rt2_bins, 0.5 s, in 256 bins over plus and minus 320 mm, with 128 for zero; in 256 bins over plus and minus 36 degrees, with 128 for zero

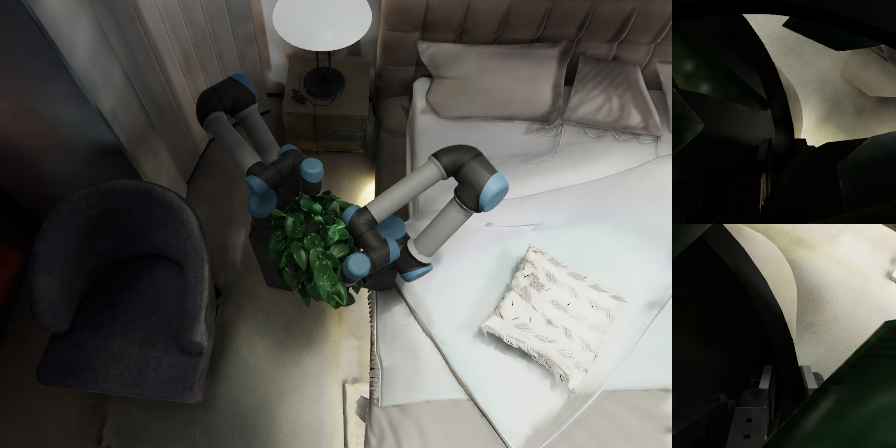R -259 -105 739, 7 25 -97, -79 -58 -21, 16. L -54 48 749, -25 2 -97, 79 57 -20, 16. Camera -804 -236 2303, 45 11 -89, 23 -97 0

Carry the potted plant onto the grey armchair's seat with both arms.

0 106 121 132 128 128 156 254 96 132 131 128 129 158 254
